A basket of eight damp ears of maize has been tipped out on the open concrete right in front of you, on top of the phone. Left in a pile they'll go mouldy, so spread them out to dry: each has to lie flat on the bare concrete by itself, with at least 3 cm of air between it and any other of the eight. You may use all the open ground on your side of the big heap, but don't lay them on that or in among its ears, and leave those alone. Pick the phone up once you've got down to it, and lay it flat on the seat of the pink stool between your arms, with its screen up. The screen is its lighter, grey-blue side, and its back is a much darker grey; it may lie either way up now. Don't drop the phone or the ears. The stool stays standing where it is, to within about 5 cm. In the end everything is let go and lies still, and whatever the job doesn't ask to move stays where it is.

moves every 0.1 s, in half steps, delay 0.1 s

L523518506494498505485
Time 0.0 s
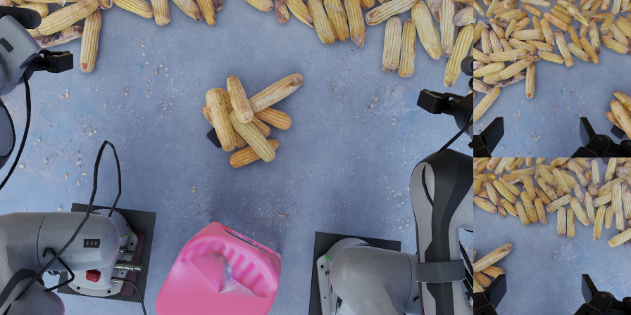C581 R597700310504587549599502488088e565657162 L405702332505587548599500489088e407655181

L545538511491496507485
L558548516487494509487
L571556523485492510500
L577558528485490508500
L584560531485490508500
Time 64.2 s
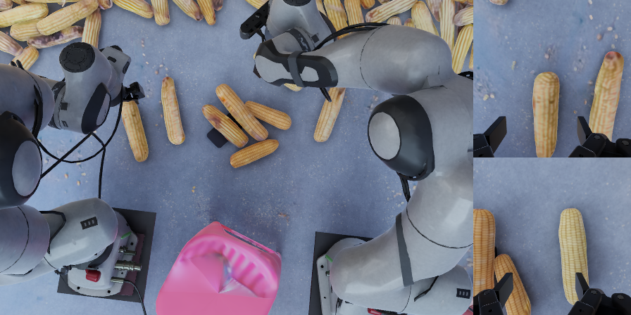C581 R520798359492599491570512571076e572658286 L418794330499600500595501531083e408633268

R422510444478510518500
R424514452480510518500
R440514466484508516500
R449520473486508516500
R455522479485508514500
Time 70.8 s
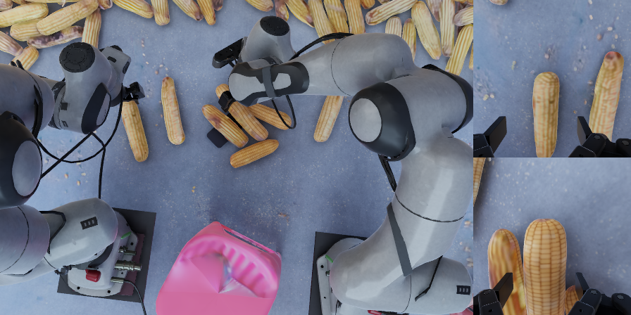C581 R494817339474593475572536559076e568671295 L418794330499600500595501531083e408633268

R493514507
R494508503
R496502502
R498496500
R498492498
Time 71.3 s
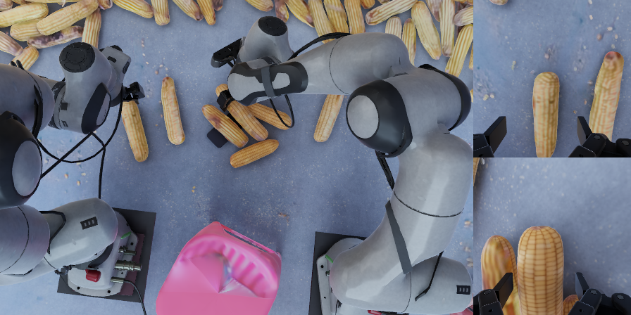C581 R493820340473593475572536559076e568674296 L418794330499600500595501531083e408633268

R500492496
R502494496
R504496498
R506496497
R506496497
R506496497
R506496497
R506496497
R504496496
R504496496
R503496494
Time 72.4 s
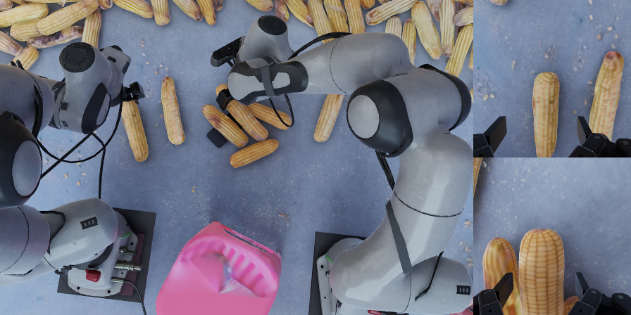C581 R493819340473593475572537559076e568674296 L418794330499600500595501531083e408633268

R503498494
R502498496
hold
hold
hold
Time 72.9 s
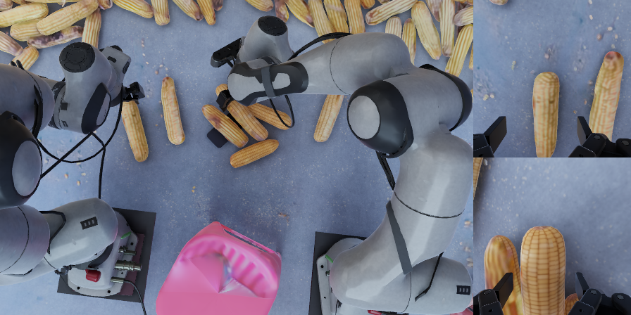C581 R493819340473593475572536559076e568674296 L418794330499600500595501531083e408633268

hold
R500500500500500500460
R500500500500498500460
R500500500500498500460
R500500500500498500460
R500500500500500500460
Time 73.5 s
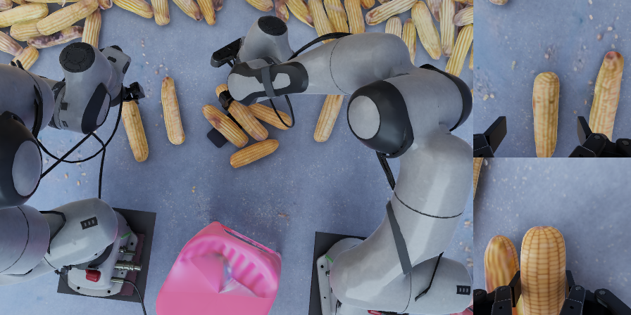C581 R493819340473593475572536559050e568674296 L418794330499600500595501531083e408633268

R504502500500500498460
R502502502500500500460
R502502502500500500460
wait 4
R502470502
R502440502
R520402496502510496490
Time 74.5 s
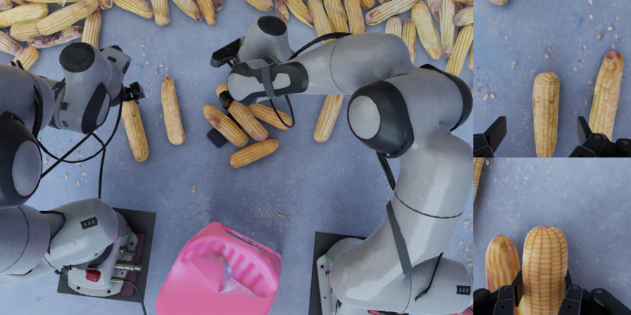C581 R493818340473593475572536559048e569671294 L418794330499600500595501531083e408633268

R535370486503522494490
R559384473505528491490
R580408461505532491490
R592436454505532491490
R564462463506526495490
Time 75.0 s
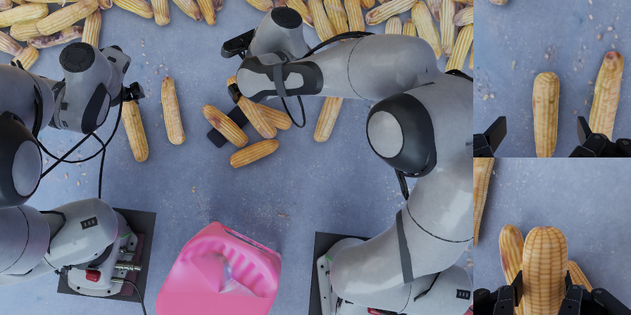C581 R505802339475595481581531550048e573658286 L418794330499600500595501531083e408633268

R561476467506526495490
R559484473508528495490
R568486475508530495490
R550486482508524497490
R559486484508524495490
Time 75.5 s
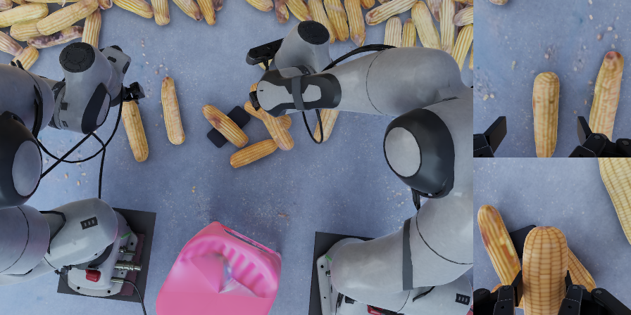C581 R519801333477596485588527540048e576650278 L418794330499600500595501531083e408633268

R563484485510528495490
R575486484509530493490
R557484488510524495490
R561484487510524495490
R563484487509526493490
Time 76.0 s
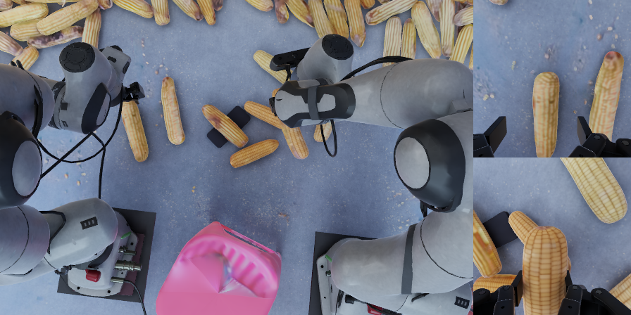C581 R532801329480597489593523529048e578645273 L418794330499600500595501531083e408633268

R575486486509530493490
R555486490507524493490
R559486490507526493490
R563486491509526493490
R575486488509530493490
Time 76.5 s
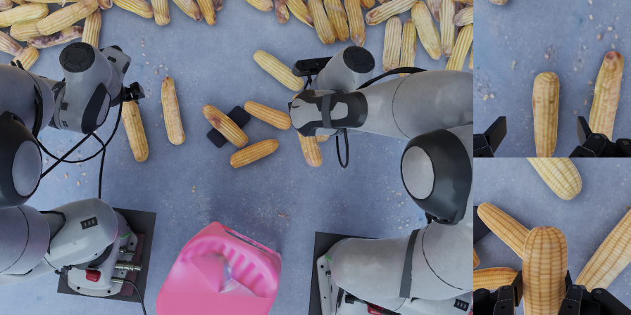C581 R545801325483598492597518517048e579642268 L418794330499600500595501531083e408633268

R557486492509524493490
R563486491507524493490
R565486491507526493490
R575486490509528491490
R558486496507522493490
